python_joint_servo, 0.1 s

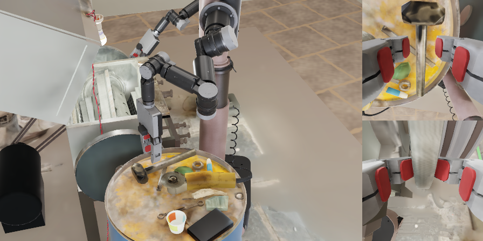R joints -90 61 -138 94 -5 -39 -142, 542 -333 -53, 59 22 -77, 35 -94 0, 20. L joints -62 -20 61 -126 -76 99 -63, 237 606 99, 0 -1 -100, 58 -81 0, 55. Torso joints 207. Base. Head 14 58. Camera -56 1996 1378, 9 -79 -61, -99 -12 0
right.servo_j([-1.574, 1.069, -2.404, 1.645, -0.089, -0.683, -2.478])
right.gripper.move(0.020)
left.servo_j([-1.077, -0.344, 1.068, -2.203, -1.324, 1.731, -1.100])
left.gripper.move(0.055)
torso.move(0.207)
base.move(0.000, 0.000, 0.000)
head.move(0.247, 1.012)

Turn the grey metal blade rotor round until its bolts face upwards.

right.servo_j([-1.575, 1.071, -2.405, 1.640, -0.093, -0.680, -2.476])
right.gripper.move(0.013)
base.move(0.000, 0.000, 0.002)
head.move(0.244, 1.014)
